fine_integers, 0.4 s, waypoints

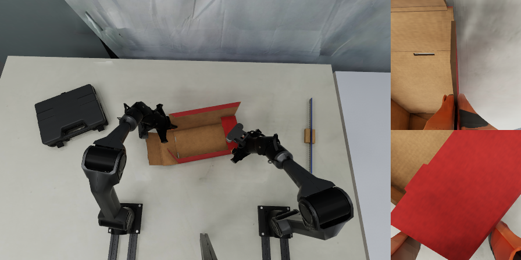R 285 -154 62, 20 23 -95, 76 -65 0, 65. L 365 119 66, 9 -59 -80, 98 19 -2, 3. Camera 60 22 971, 31 0 -95, 2 -100 0
28475,-15428,6233,-27100,-12466,-4232,6523,36501,11949,6634,16505,20099,-5767,266

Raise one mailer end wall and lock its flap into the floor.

27186,-14508,6349,-25968,-13423,-3285,7978,36102,11240,6533,15913,20632,-5985,0
